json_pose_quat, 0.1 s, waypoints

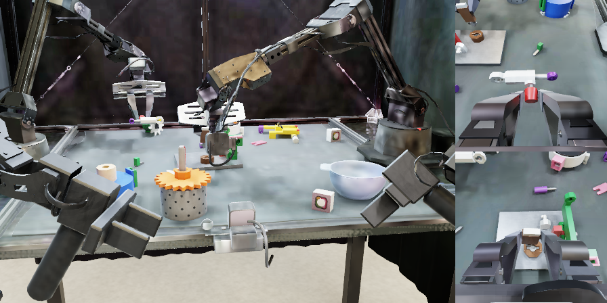R 18 32 96, 73 8 -68, 9 -100 -1, 24. L 210 199 88, -75 -7 -66, -11 99 1, 15. Camera -1022 106 369, 95 -11 -30, -12 -99 0
{"right": {"position": [0.018, 0.032, 0.096], "rotation": [0.024, -0.916, -0.040, -0.398], "gripper": 0.024}, "left": {"position": [0.210, 0.199, 0.088], "rotation": [0.412, 0.050, -0.910, 0.017], "gripper": 0.015}}

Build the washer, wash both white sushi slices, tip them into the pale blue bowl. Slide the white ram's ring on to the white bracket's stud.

{"right": {"position": [0.021, 0.028, 0.086], "rotation": [0.017, -0.914, -0.042, -0.404], "gripper": 0.000}, "left": {"position": [0.213, 0.198, 0.092], "rotation": [0.408, 0.047, -0.911, 0.024], "gripper": 0.000}}
